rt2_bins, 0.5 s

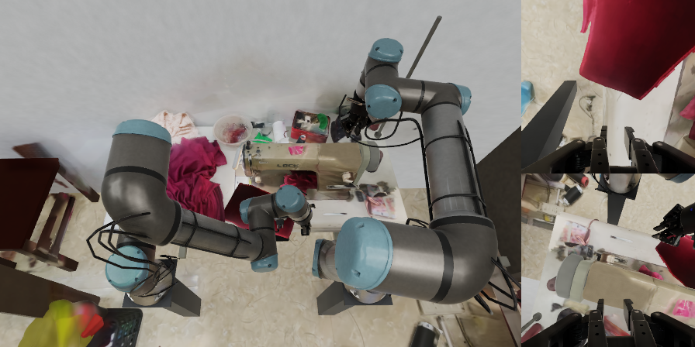R 410 -319 321, 0 0 -100, -26 97 0, 30. L 204 -189 52, 14 -32 -94, 99 1 15, 26. Camera -200 -9 1072, 52 0 -86, -1 -100 0

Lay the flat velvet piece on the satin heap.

0 128 128 128 128 128 128 167 97 180 117 147 49 134 179
